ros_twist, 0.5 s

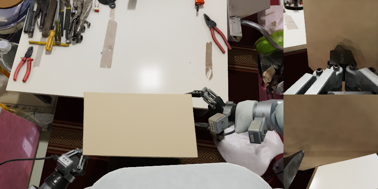R 291 -125 152, 27 77 -58, 72 24 65, 101. L 223 172 86, 76 -63 -16, -62 -78 13, 0. Camera 104 25 901, 31 -2 -95, -5 -100 0

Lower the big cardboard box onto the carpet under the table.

right_twist: {linear: {x: -0.008, y: 0.001, z: -0.100}, angular: {x: 0.00, y: -0.18, z: -0.03}}
right_gripper: {position: 0.101}
left_twist: {linear: {x: 0.005, y: -0.002, z: -0.112}, angular: {x: 0.00, y: 0.16, z: -0.01}}
left_gripper: {position: 0.000}
